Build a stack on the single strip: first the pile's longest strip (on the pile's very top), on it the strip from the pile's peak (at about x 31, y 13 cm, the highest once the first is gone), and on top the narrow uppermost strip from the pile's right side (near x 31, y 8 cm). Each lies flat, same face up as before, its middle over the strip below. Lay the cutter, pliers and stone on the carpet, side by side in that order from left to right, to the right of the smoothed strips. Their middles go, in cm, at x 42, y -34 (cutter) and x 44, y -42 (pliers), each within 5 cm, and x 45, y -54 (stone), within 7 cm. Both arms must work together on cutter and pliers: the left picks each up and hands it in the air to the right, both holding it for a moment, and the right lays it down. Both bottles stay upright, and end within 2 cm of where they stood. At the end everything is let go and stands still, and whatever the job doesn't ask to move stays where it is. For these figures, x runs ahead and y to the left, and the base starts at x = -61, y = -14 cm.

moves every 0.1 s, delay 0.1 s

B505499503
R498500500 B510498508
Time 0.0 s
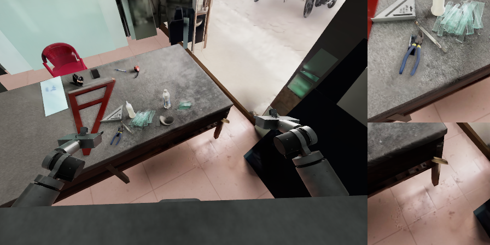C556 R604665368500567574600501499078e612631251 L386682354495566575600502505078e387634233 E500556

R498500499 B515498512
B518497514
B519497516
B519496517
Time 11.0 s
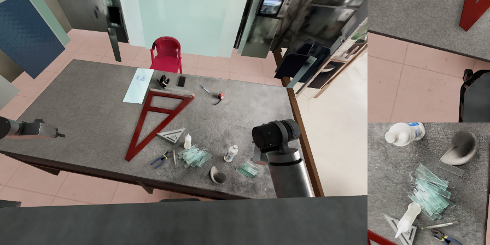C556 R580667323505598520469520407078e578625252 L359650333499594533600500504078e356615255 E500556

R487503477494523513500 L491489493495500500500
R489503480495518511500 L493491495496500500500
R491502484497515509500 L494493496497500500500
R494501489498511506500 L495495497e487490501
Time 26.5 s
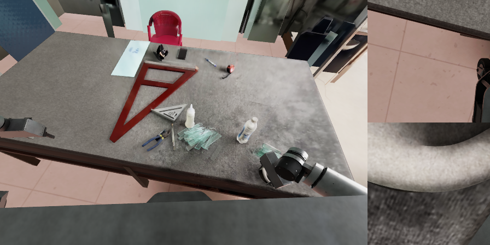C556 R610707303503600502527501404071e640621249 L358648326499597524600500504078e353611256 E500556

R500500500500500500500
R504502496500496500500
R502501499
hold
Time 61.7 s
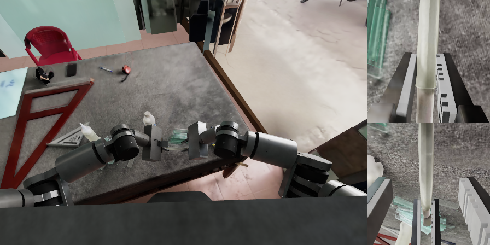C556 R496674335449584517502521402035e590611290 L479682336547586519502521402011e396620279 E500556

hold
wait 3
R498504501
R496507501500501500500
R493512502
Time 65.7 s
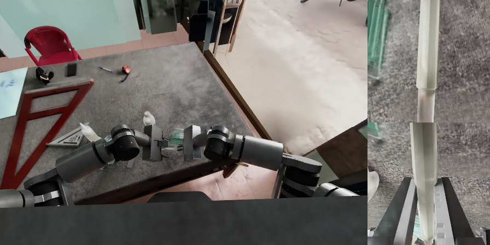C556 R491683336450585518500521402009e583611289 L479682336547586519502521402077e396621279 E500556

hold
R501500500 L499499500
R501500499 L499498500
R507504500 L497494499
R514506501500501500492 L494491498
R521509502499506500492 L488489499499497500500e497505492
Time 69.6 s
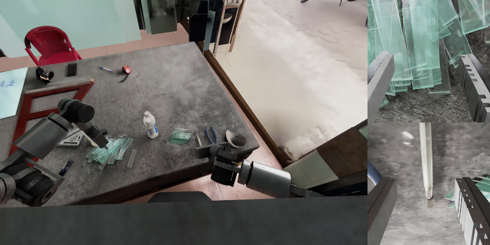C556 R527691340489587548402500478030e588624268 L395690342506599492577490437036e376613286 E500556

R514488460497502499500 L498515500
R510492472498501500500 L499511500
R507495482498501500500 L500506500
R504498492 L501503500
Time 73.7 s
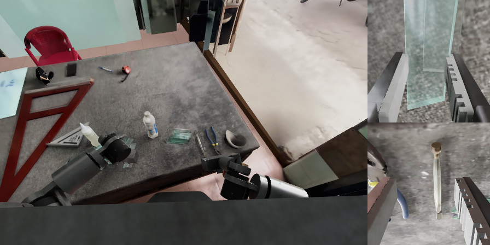C556 R533685325491589544402500481030e594628259 L424705326495600504599505488020e396626267 E500556

L503511498
L501509500e493498506
L500505500e492498506
hold
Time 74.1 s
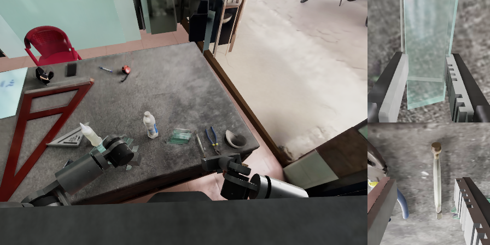C556 R533685325491589544402500481030e594628259 L426709325495600504599505488020e396626268 E500556

hold
hold
L500500500500500500515
L500500500500500500515
L500495500500500500507
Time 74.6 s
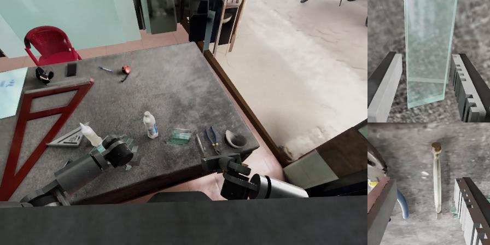C556 R533685325491589544402500481030e594628259 L425709325495600504599506488032e395626268 E500556

L500490500
L495483502499502499500e486498507
L489479504498504498500e480496511
L476478511497509497500
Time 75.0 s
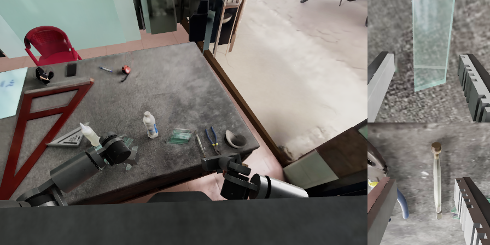C556 R533685325491589544402500481030e594628259 L424704325496600503599504486036e391625270 E500556

L466479515495513496500
L456481519493516495500
L450483522493519494500
L456489520494516494500
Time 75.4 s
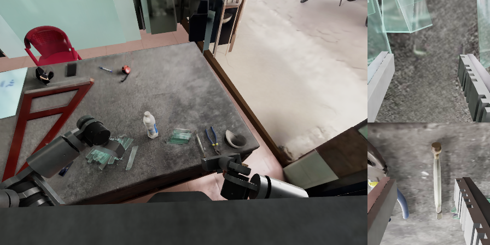C556 R533685325491589544402500481030e594628259 L409695332504600495593494463036e378619278 E500556

L462495517495513495500
L476503512497508497500
L487510507498504499500
L495511502
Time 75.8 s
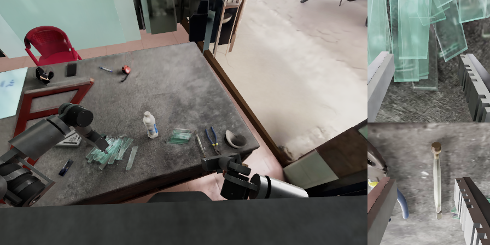C556 R533685325491589544402500481030e594628259 L394695337508599487584486448036e371611286 E500556

L499508502
L500504501
hold
hold
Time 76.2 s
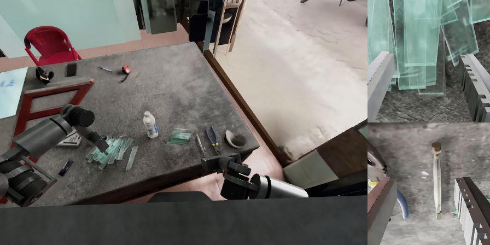C556 R533685325491589544402500481030e594628259 L394697338509599486584485447036e372610287 E500556

hold
L500506500
L500512500
L500512500
L501510501500501500500
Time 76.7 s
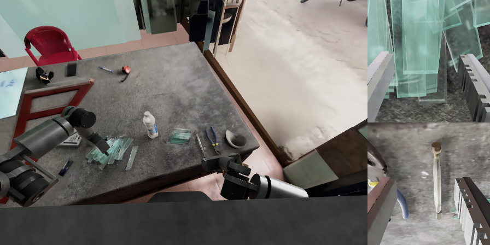C556 R533685325491589544402500481030e594628259 L394701338509599486584485447036e373610288 E500556

L501508501
L500507501
L500504500
hold
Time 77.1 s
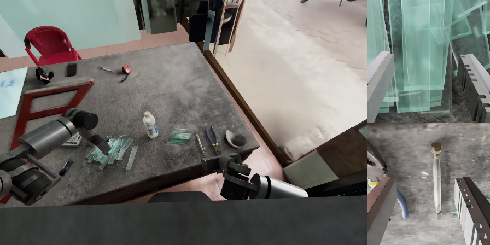C556 R533685325491589544402500481030e594628259 L394704338509599486583485446036e375610289 E500556

hold
hold
L500501500500500500464
L500501500500500500464
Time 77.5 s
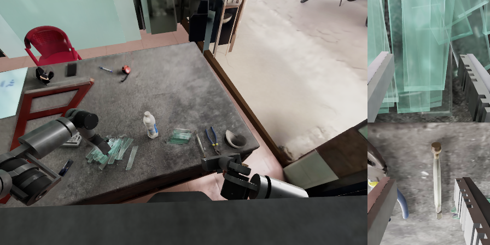C556 R533685325491589544402500481030e594628259 L394704338509599486583485446028e375610289 E500556

L500500500500500500480
L500500500500500500480
L500500500500500500480
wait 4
L503492499501499500490
L505483498501497501490
L514486491503491502490
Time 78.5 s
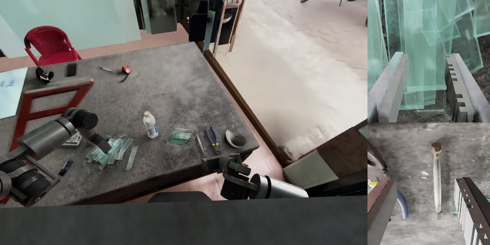C556 R533685325491589544402500481030e594628259 L395701338509599487584486448020e374611287 E500556

L524490487505485503490
L534497481506480504490
L541501478508477505490
L541505478506482504490
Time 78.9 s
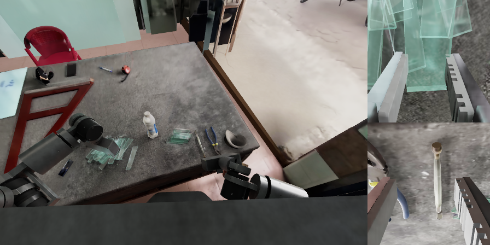C556 R533685325491589544402500481030e594628259 L406697332504600497596495472020e376619277 E500556

L539508479504488502490
L531513483502494501490
L526516487501498501490
L517515492
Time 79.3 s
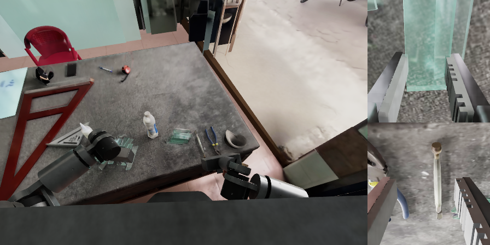C556 R533685325491589544402500481030e594628259 L422702325501600503599499488020e387626268 E500556

L509514495
L503512498
L501510500
L501505500
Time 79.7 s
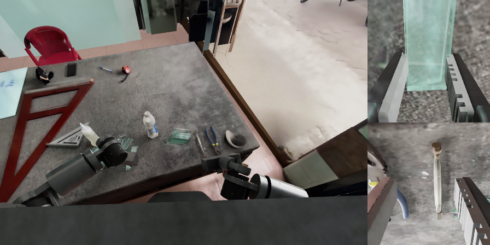C556 R533685325491589544402500481030e594628259 L426707323500600503599500488020e390627267 E500556

hold
hold
hold
L500500500500500500514
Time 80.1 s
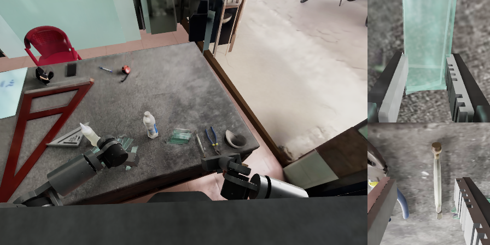C556 R533685325491589544402500481030e594628259 L426708323500600503599500488020e390627267 E500556

L500500500500500500510
L500496500
L500492500
L498486504
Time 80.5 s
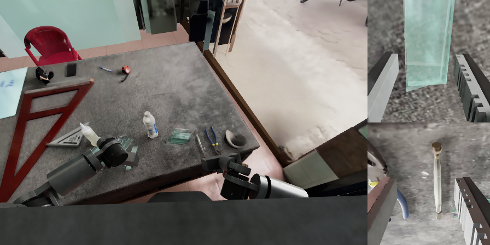C556 R533685325491589544402500481030e594628259 L426707323500600503599500488031e390626268 E500556

L496481507500499499500
L491482518500497499500
L485484528500496500500e492488524
L481487539500495499500e493482531
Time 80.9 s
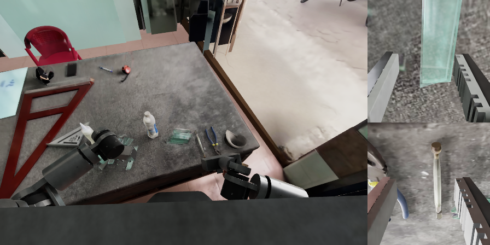C556 R533685325491589544402500481030e594628259 L423699329501600504600499491031e389624272 E500556

L477490546500494499500
L481496541500495499500
L484502534500496499500
L490508521
